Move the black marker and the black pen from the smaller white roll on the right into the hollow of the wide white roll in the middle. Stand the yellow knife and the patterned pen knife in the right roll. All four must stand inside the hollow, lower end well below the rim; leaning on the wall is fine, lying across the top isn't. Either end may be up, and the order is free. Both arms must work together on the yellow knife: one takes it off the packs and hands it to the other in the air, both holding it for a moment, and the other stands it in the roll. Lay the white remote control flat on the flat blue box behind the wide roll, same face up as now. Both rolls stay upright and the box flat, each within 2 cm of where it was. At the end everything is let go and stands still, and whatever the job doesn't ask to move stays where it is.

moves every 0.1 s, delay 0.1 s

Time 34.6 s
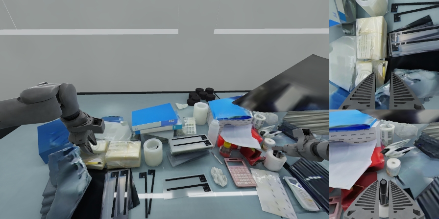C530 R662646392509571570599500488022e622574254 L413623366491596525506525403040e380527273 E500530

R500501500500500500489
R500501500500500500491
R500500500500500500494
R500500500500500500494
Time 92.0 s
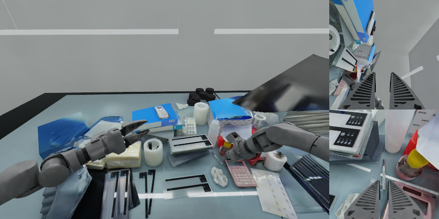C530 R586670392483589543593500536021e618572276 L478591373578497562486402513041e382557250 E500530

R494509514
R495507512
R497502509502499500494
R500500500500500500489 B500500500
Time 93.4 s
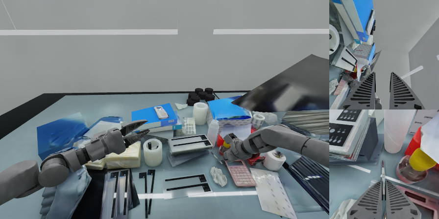C530 R585672394482588543593501536007e616573278 L478591373578497562486402513041e382557250 E500530

R500457494
R501460486502499499500
R503464479
R503467475
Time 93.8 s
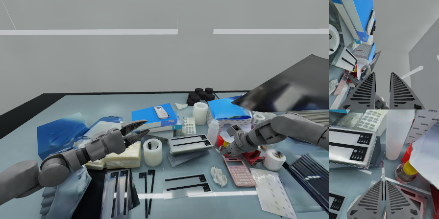C530 R584655391482587545593500537007e621567275 L478591373578497562486402513041e382557250 E500530

R503482485e509492489
R503498493e501502495
R500506494
R499503498
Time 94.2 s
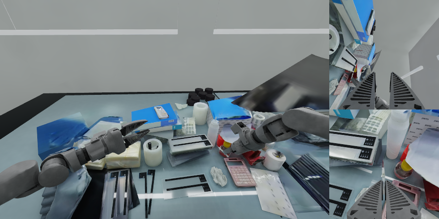C530 R585648386483588545593500537007e625563271 L478591373578497562486402513041e382557250 E500530

hold
hold
hold
hold
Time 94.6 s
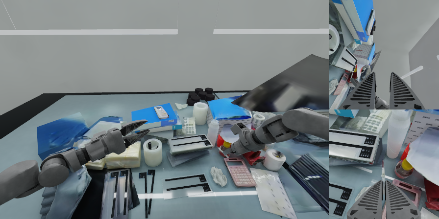C530 R585649386483588545593499537007e625563272 L478591373578497562486402513041e382557250 E500530

hold
R511496496497494495500
R522492491493489490500
R527485492492488488500
R526482495492487489500
R525482496492487489500
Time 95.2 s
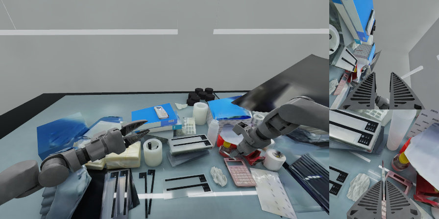C530 R593649380489594532585492552007e625560277 L478591373578497562486402513041e382557250 E500530

R526479498493488489500
R525478498494487489500
R525477499494487489500
R525477500494487489500
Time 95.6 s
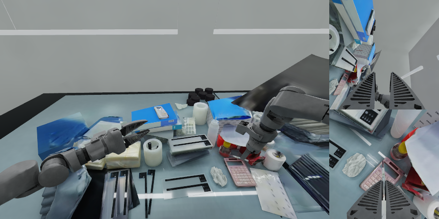C530 R604646374501598517571487569007e625553283 L478591373578497562486402513041e382557250 E500530

R523477502495487490500
R521479502495487490500
R522481501494486489500
R522482502494486489500
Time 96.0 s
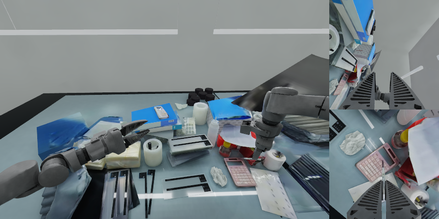C530 R614642369515599507554485583007e625545286 L478591373578497562486402513041e382557250 E500530

R523483503495486488500
R522485503496486488500e501478507
R520487503496486488500e501477506
R519480513498485488500
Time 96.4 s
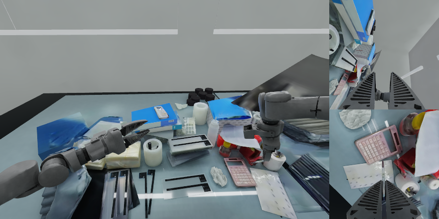C530 R625639366532595502533486593007e625540288 L478591373578497562486402513041e382557250 E500530

R519485509497485488500
R519490506497485488500
R519491507497485488500e500483503
R518493508498485488500e500481504
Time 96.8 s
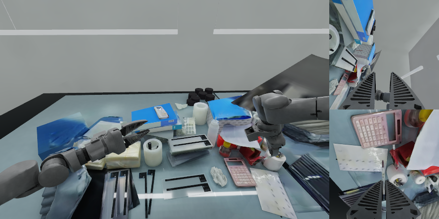C530 R634636367549587506510487599007e626535288 L478591373578497562486402513041e382557250 E500530

R515486518501485488500
R515490517501484487500
R515494515500484487500
R515496515500484488500e499486504
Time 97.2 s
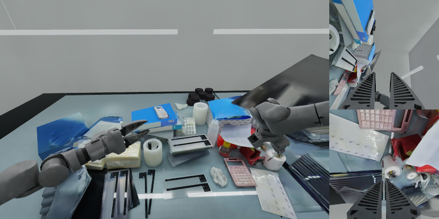C530 R642633371562577518486488598007e626530288 L478591373578497562486402513041e382557250 E500530

R515496517501484488500e498484506
R513491521503485488500
R514492520503485488500
R514496515502486489500
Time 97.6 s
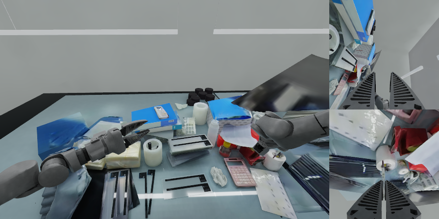C530 R649633376569564534462492592007e626526289 L478591373578497562486402513041e382557250 E500530

R512496513501489491500
R510497511501491492500
R507497507501495495500
R507500503500496497500
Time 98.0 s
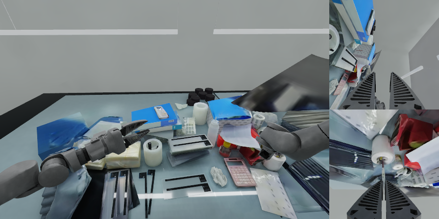C530 R653632381570555545448496585007e626526289 L478591373578497562486402513041e382557250 E500530

R508499505500495496500
R508498504500496496500
R506498505501496496500e504509492
R506499504501497496500e505511489
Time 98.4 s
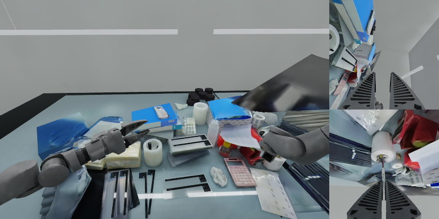C530 R655631383569551551442498581006e626526288 L478591373578497562486402513041e382557250 E500530

R510505496499498497500
R509504499499497497500
R507502500499498498500
R504501499
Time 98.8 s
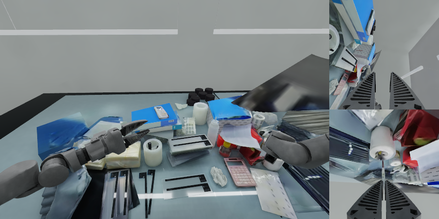C530 R657631384569548554438500578006e628529285 L478591373578497562486402513041e382557250 E500530

R503501499e502505495
R502500500e502505495
R505502497
R504502498
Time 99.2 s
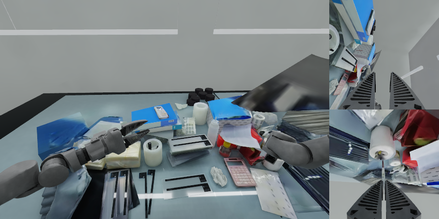C530 R657631384569548555437500578006e628530284 L478591373578497562486402513041e382557250 E500530

R502501498
R501501499
hold
hold
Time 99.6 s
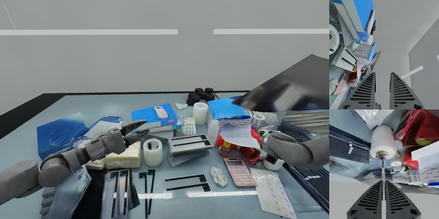C530 R657631384569548554437501578006e628530284 L478591373578497562486402513041e382557250 E500530

hold
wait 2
R499511504502500501500
R499521507504500503500
R501529501
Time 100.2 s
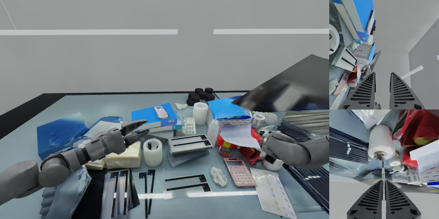C530 R657633386568548556438498578006e628532285 L478591373578497562486402513041e382557250 E500530

R502531498
R500528499e495523504
R500524499e495520502
R502522497
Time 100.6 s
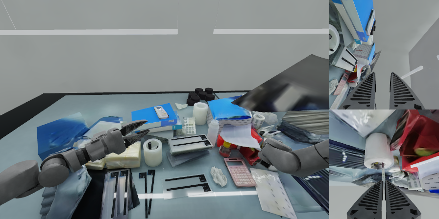C530 R657643387568548556438496578006e626540286 L478591373578497562486402513041e382557250 E500530

R500514499
R499510500
R499509501
R500509500
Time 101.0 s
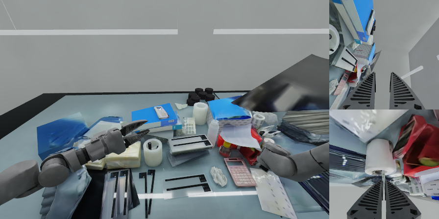C530 R658648386568548556438497578006e625544287 L478591373578497562486402513041e382557250 E500530

R500508500
R499506500
R499506500
R500506501
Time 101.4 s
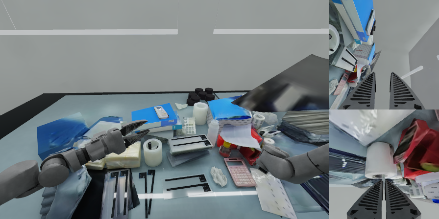C530 R658651386568548556438497578006e624546288 L478591373578497562486402513041e382557250 E500530

R500506501
R499504500
R499502500500500500514
R500501501500500500513
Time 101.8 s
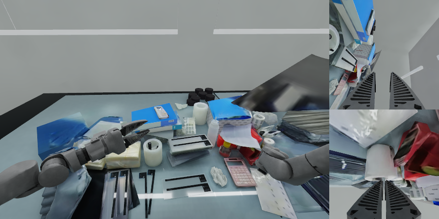C530 R658653386568548556438497578009e623547288 L478591373578497562486402513041e382557250 E500530

R500500501501500500508
hold
hold
hold
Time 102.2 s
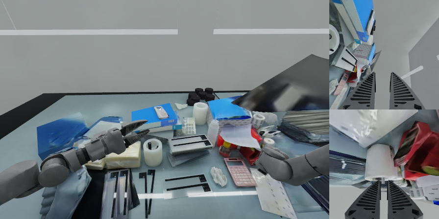C530 R658653386568548556438497578018e623547288 L478591373578497562486402513041e382557250 E500530

hold
hold
hold
hold
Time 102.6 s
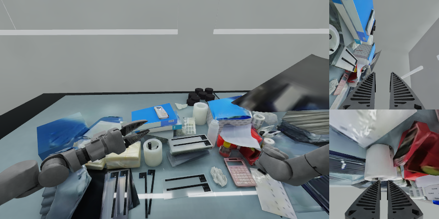C530 R658653386568548556438497578018e623546288 L478591373578497562486402513041e382557250 E500530

R490491492499500500508
R481481484499500500508
R475471487501500500511
R475469488502500500508
R474470488502499501512e506484495
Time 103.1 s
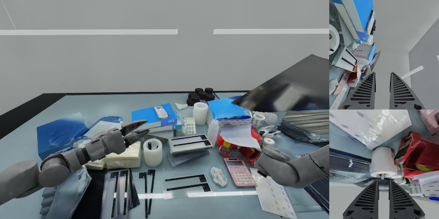C530 R651647378569548554438499579030e625541288 L478591373578497562486402513041e382557250 E500530

R474470488502499501509e506485494
R487483491
R495492502
R499496503
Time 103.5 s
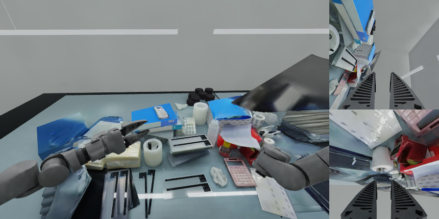C530 R643639374568548555438497579039e626537287 L478591373578497562486402513041e382557250 E500530

R499497502
R499498502
R499498502
R499498502
hold
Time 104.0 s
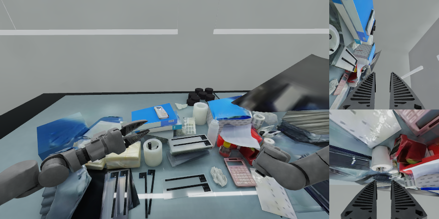C530 R643638374568548556438497578039e626536287 L478591373578497562486402513041e382557250 E500530

hold
hold
hold
hold
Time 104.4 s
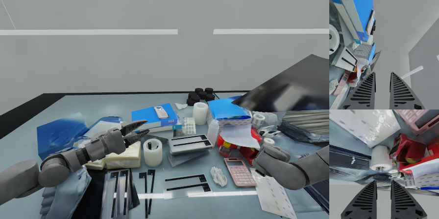C530 R643638374568548556438496578039e626536287 L478591373578497562486402513041e382557250 E500530

hold
hold
hold
hold
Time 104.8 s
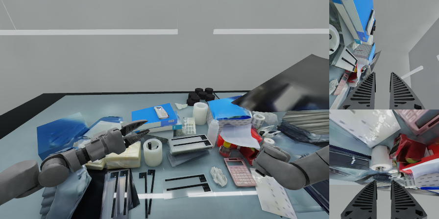C530 R643638374568548556438496578039e626536287 L478591373578497562486402513041e382557250 E500530

hold
hold
hold
hold
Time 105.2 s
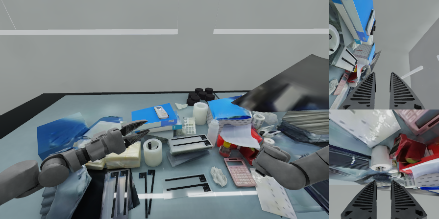C530 R643638374568548556438496578039e626536287 L478591373578497562486402513041e382557250 E500530

done
